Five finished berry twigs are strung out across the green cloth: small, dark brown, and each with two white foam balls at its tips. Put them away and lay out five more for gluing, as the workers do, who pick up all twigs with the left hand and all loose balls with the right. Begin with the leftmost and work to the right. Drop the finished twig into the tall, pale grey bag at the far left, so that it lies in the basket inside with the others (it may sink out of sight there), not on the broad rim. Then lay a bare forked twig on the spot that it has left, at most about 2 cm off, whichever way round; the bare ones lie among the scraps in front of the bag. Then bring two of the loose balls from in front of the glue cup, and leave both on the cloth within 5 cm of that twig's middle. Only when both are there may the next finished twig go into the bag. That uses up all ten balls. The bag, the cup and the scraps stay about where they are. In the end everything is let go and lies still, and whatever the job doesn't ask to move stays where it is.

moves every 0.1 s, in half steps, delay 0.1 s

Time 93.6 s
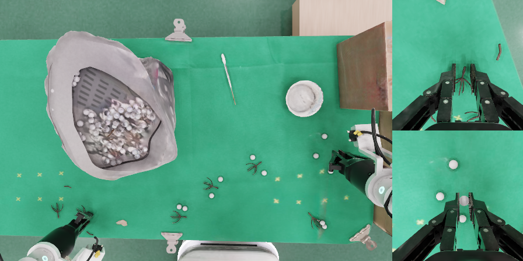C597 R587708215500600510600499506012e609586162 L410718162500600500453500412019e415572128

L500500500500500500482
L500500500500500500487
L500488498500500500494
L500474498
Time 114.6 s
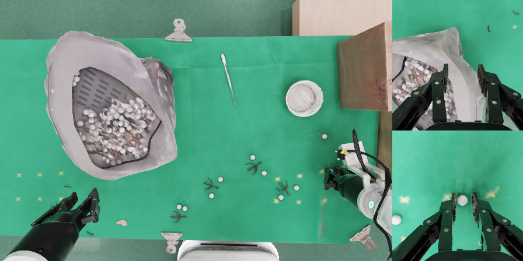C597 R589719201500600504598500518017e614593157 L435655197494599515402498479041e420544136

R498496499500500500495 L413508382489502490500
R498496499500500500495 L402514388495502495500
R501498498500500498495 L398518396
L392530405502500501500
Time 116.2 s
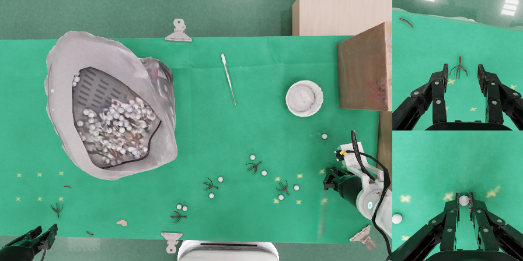C597 R588718200500600504598499518012e614593157 L386705160495600503401496486041e411564121

L504508507
hold
hold
hold
R500480500 L499522502500502500482
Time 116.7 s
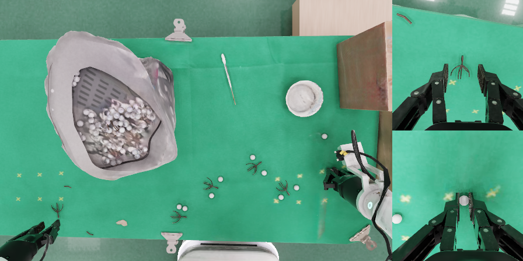C597 R588718200500600504598499518012e614593157 L387707161495600503401496485041e412568124

R500460500498500500490 L497544505500504500482
R505444503496500501490 L501550504500502500483
R507440502494500501490 L503544503500502500492
R503462503 L502532501
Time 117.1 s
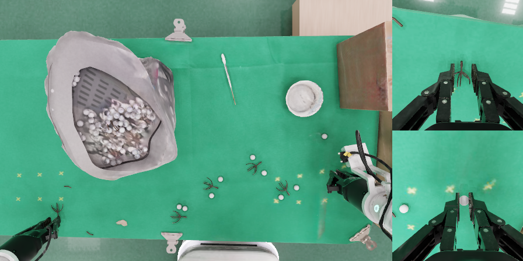C597 R588711200500600501598500519012e615589159 L386714161495600503401496488022e415573127

R503488503 L502522501
L503512503500500498491
L502508501500500498491
L506504500500498500483
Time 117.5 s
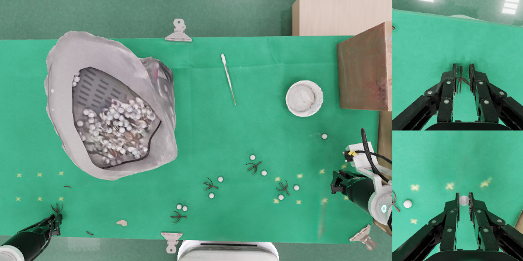C597 R589707201500600501598500519012e615587159 L385718162495600503401496488016e417578128

L505502497500500500487
L500488498500502500494
L495474497
L498458499
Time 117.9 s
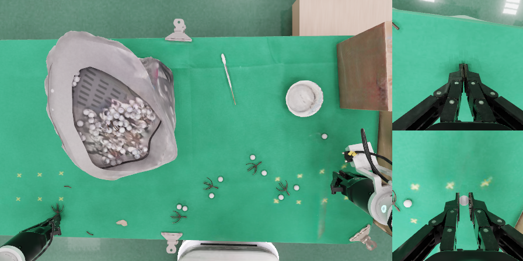C597 R589707200500600500598500519012e615587159 L387717162496600503401496488002e416576128

L497446497
L498450499
L498460499
L499478496
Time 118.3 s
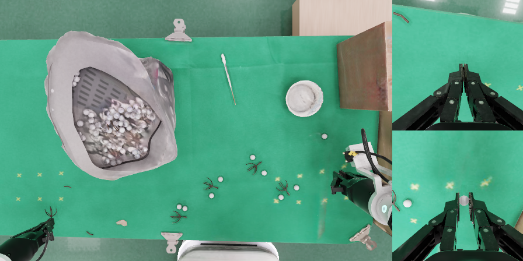C597 R589708200500600500598500519012e615587159 L386708162496600503401496488002e413569125

L497492497
L499500494
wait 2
L522500497
L543498498
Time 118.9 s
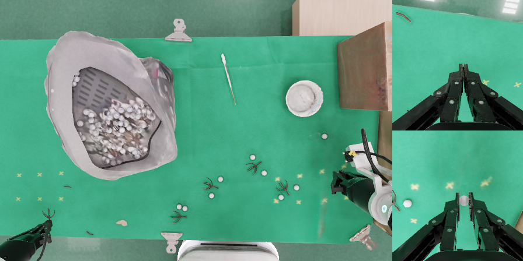C597 R589708200500600500598500519012e615587159 L387706161496600503401496487002e412566124

L564494500
L570494501
L579494501501504498499
L579494501
